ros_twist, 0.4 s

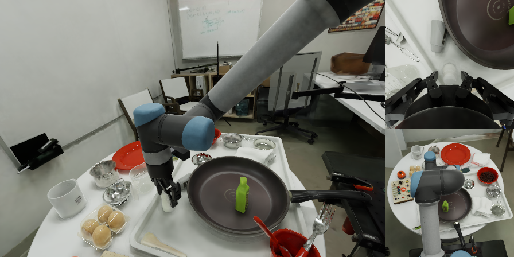R 678 68 52, -1 0 -100, -89 46 0, 64. Camera 443 386 473, 33 -83 -44, -94 -33 -8

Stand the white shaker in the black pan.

twist: {linear: {x: 0.000, y: 0.000, z: 0.001}, angular: {x: 0.00, y: 0.00, z: 0.00}}
gripper: {position: 0.024}
